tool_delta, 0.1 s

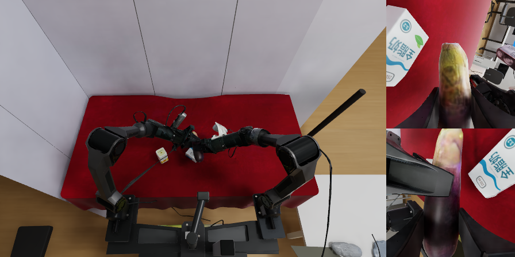R 26 858 406, -81 58 3, 58 80 16, 37. L 10 869 445, 84 54 -2, 53 -81 24, 31. Camera 1013, 0 86 51, 100 0 0

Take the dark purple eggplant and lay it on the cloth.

R499501501500499500539 L499499500501500500469
